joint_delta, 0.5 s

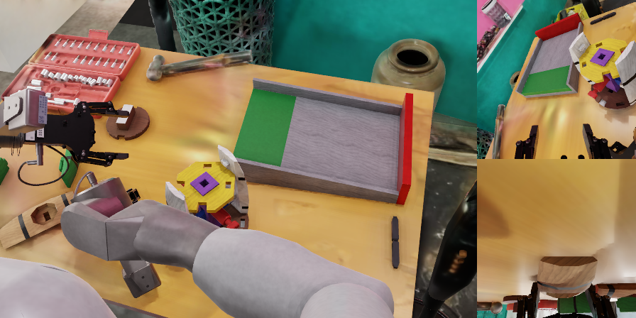R joints 39 2 -80 -71 -114 -35 37, 424 166 16, 51 39 -76, -61 80 0, 61. L joints -50 65 80 -100 -23 -10 -20, 455 114 178, 42 -78 -47, -85 -15 -51, 59. Camera 12 -202 725, 60 17 -78, 19 -98 -8

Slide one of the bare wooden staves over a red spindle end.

R496530523414530459553459 L500500500500500500500501
